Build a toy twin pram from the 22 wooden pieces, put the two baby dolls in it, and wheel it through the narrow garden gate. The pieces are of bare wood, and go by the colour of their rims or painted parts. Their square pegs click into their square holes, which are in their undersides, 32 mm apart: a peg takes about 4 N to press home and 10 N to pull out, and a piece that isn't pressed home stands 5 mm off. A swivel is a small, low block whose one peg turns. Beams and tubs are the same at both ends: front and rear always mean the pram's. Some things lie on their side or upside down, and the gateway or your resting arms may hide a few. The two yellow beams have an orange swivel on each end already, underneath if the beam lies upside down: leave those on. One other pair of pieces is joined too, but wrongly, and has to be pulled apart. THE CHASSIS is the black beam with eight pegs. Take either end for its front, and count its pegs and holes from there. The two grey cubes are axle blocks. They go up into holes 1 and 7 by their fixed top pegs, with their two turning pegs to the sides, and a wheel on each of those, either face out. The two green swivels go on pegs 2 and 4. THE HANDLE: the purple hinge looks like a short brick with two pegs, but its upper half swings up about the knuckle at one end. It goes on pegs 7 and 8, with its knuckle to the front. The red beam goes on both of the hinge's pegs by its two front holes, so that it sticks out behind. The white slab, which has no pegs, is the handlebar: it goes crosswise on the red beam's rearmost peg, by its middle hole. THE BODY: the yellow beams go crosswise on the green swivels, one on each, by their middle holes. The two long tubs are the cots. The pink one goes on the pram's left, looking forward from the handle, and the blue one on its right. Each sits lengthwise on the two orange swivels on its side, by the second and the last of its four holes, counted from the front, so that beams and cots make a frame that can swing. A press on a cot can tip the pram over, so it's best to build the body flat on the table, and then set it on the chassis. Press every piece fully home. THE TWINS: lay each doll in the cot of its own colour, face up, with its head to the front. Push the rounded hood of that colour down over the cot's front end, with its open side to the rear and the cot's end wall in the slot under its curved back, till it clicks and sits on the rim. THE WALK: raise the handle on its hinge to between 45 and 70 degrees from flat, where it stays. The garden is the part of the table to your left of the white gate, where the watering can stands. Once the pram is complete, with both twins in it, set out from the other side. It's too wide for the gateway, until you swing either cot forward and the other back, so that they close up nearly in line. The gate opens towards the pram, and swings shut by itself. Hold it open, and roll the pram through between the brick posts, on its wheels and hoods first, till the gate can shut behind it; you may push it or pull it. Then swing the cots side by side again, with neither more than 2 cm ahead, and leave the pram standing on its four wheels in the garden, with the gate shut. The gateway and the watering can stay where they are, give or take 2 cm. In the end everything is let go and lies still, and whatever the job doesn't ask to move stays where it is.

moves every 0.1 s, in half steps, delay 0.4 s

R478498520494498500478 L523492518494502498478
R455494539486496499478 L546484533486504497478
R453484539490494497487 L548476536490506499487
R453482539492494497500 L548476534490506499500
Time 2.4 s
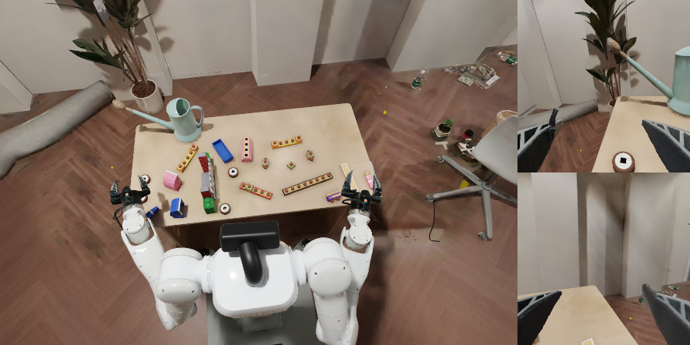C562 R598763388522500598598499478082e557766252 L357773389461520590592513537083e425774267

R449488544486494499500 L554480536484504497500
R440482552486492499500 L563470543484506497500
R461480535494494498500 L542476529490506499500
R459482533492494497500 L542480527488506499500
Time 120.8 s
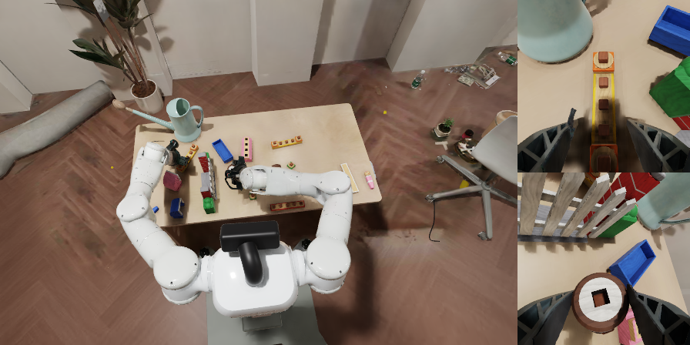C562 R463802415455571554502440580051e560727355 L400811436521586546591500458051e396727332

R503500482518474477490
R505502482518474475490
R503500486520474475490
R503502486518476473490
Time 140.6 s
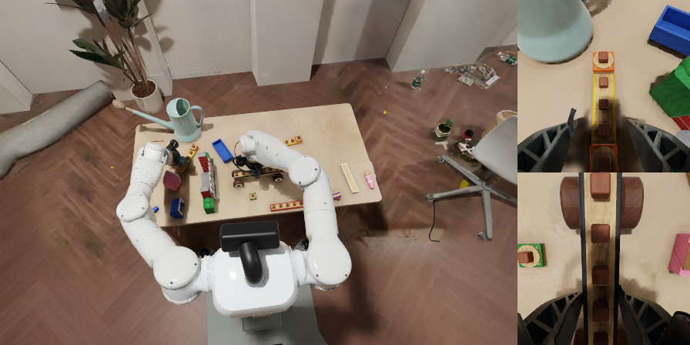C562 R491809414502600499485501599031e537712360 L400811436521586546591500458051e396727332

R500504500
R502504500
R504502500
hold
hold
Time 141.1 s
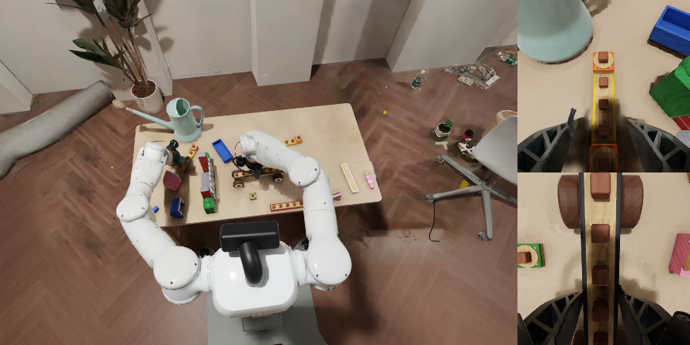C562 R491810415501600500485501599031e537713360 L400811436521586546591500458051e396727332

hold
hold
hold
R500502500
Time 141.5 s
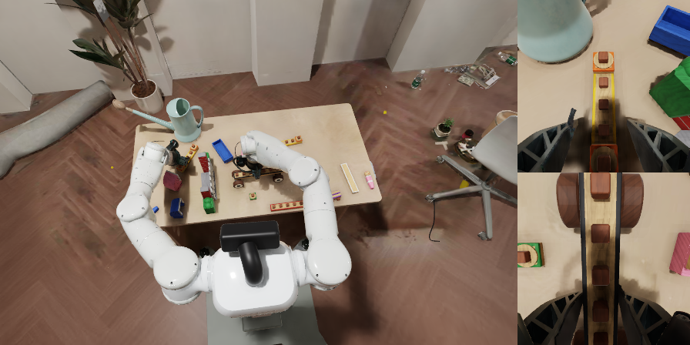C562 R492810415502600500484501599031e537713360 L400811436521586546591500458051e396727332

hold
R500502500
R500504500
R500504500
R500504500
R498504500
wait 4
R500498500
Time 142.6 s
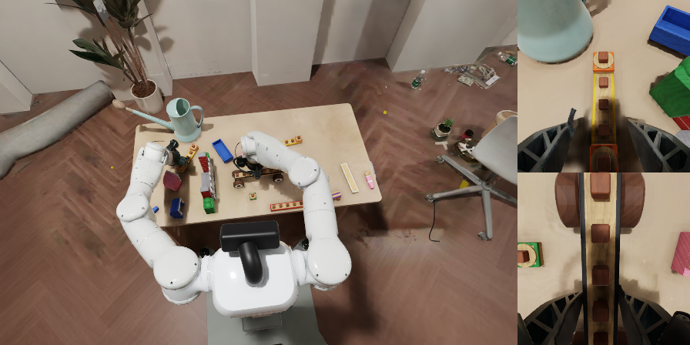C562 R491811415502600500484501599031e537714360 L400811436521586546591500458051e396727332

R500496500
R500492500500500502490
R498492500500500504490
R500464500
R498440500
R498450504
R500478504
hold
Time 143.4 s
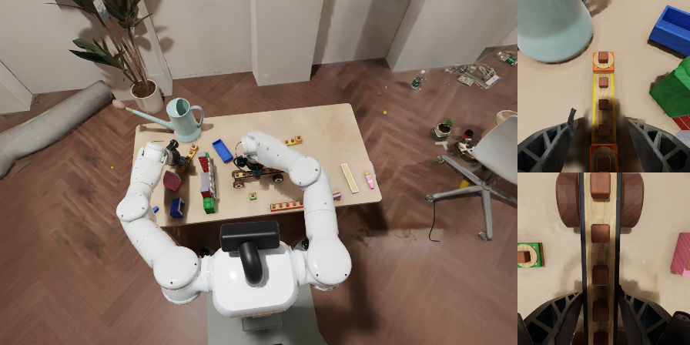C562 R491809414500600499484501599031e538712361 L400811436521586546591500458051e396727332

hold
hold
R500504498
R500510498
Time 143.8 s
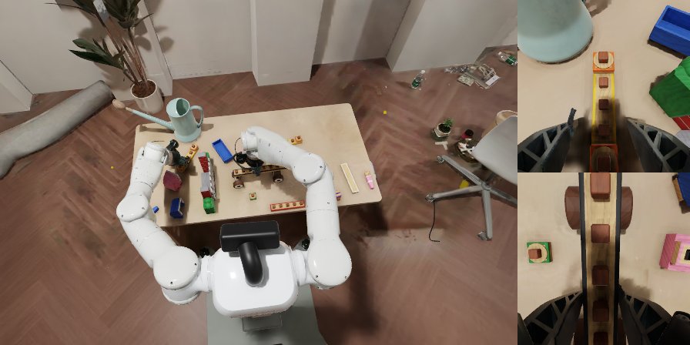C562 R491803415500600500484500599031e540709361 L400811436521586546591500458051e396727332

R500510498
R500512500500500502490
R500514500
R502510500
R500510500500500502490
R500512500
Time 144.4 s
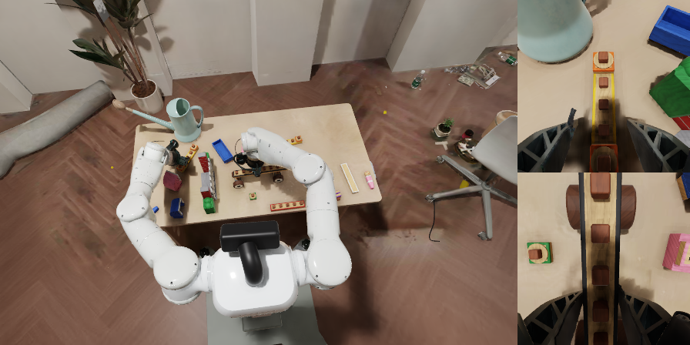C562 R491805414500600500484500599031e540709361 L400811436521586546591500458051e396727332

R502510500
R502508500
R502506502
R500506502
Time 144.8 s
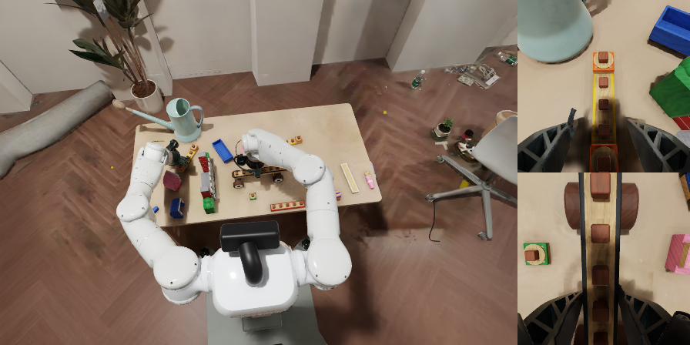C562 R491807414499600499484500599031e540711361 L400811436521586546591500458051e396727332

R500504502
R500504502
R498504500
R498504502
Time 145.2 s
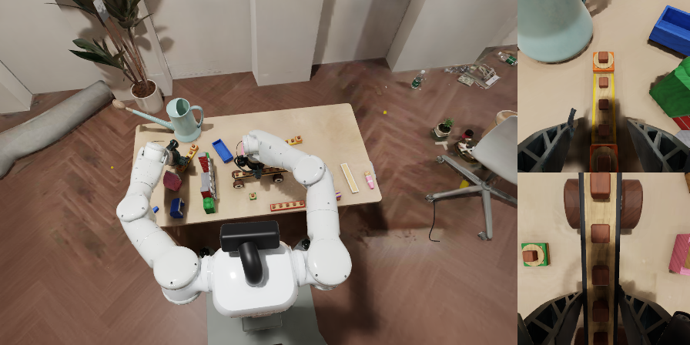C562 R492808414499600499484501599031e540712361 L400811436521586546591500458051e396727332

R498504502
R500504502
R500504500
hold
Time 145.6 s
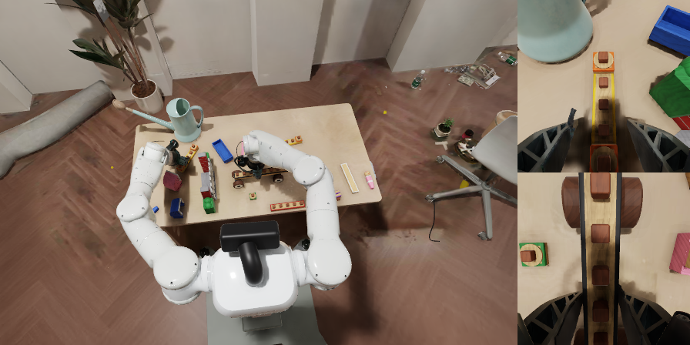C562 R492809414498600499484500599031e540712361 L400811436521586546591500458051e396727332

R500504500
R498504500
R500500500
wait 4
R500500500500500496490
R500474500
R498446502
R500456504
R500482504
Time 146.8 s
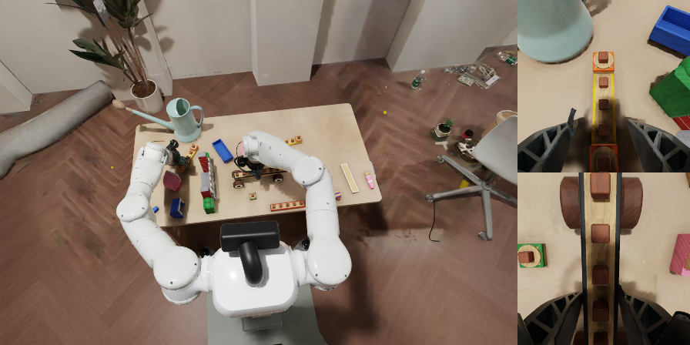C562 R492809414499600499484501599031e540711361 L400811436521586546591500458051e396727332

hold
hold
hold
R500506500
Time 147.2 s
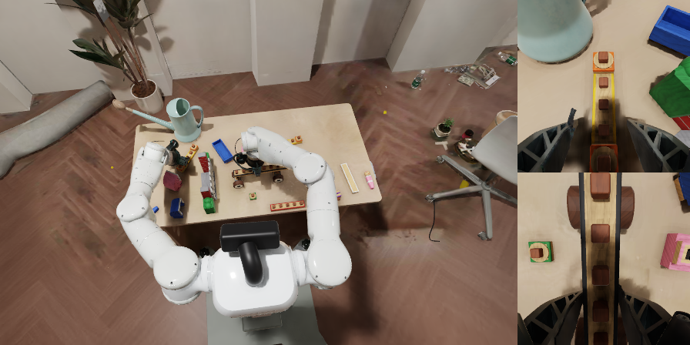C562 R492803414500600500484500599031e540708361 L400811436521586546591500458051e396727332

R500512500500500502490
R500512500
R502512502
R500512502500500502490
R500510502
R500510502
R500512504500500504490
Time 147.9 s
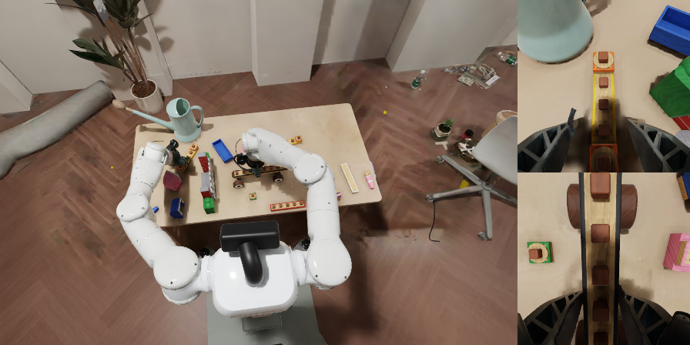C562 R492805414499600499484500599031e540709361 L400811436521586546591500458051e396727332

R500510502
R500508500
R500506502
R500506502
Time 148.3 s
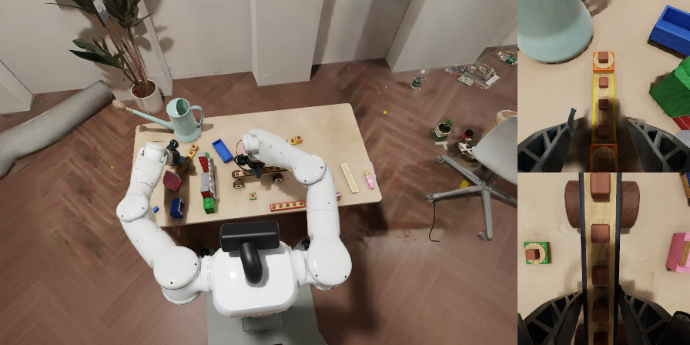C562 R491807414498600499484500599031e540711361 L400811436521586546591500458051e396727332

R500506502
R498504502
R498504502
R500504502
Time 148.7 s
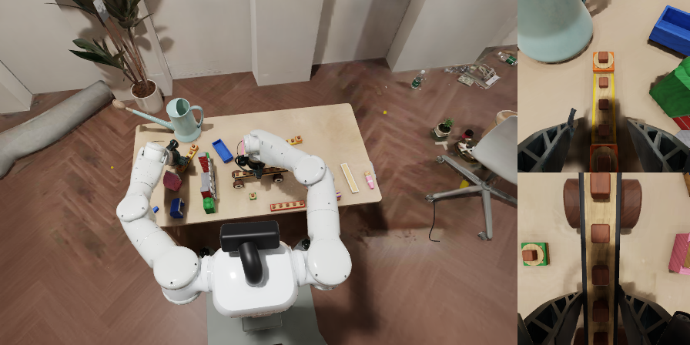C562 R492808414497600499484501599031e541712361 L400811436521586546591500458051e396727332

R500504502
R500504502
R500504502
R500504500
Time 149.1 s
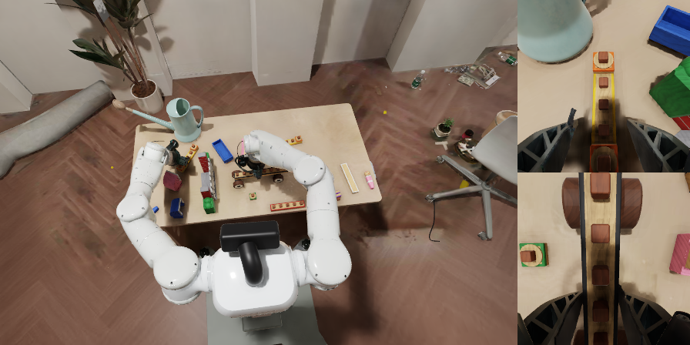C562 R492809414497600499484501599031e540712361 L400811436521586546591500458051e396727332

R500504500
R498504502
R498502502
hold
